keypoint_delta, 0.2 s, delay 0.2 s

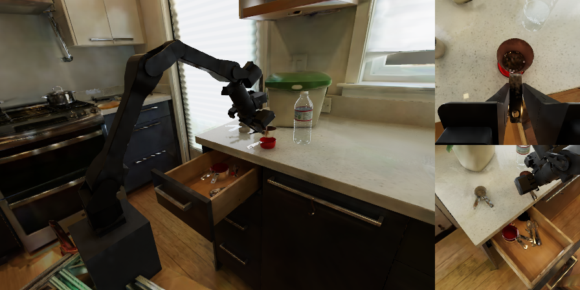R 125 265 725, 43 87 26, 53 0 -85, 15. Camera 351, -3 40 92, 100 7 0

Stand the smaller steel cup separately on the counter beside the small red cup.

R458498539511497491495497517
